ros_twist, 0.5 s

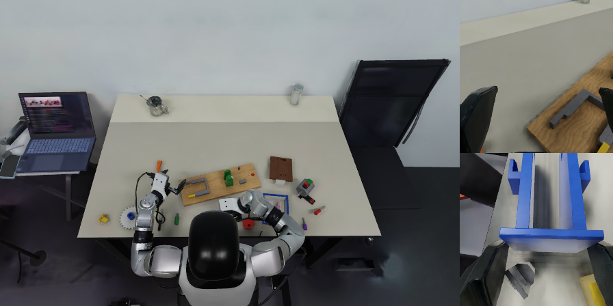R 224 -20 42, -12 61 -79, 98 20 0, 60. L 357 174 131, 85 -47 -24, -49 -87 -5, 80. Camera -180 -18 1068, 57 -2 -82, 0 -100 2

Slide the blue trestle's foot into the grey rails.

right_twist: {linear: {x: 0.033, y: 0.008, z: 0.112}, angular: {x: 0.39, y: 0.02, z: -0.14}}
right_gripper: {position: 0.019}
left_twist: {linear: {x: 0.000, y: 0.000, z: 0.000}, angular: {x: 0.00, y: 0.00, z: 0.00}}
left_gripper: {position: 0.080}
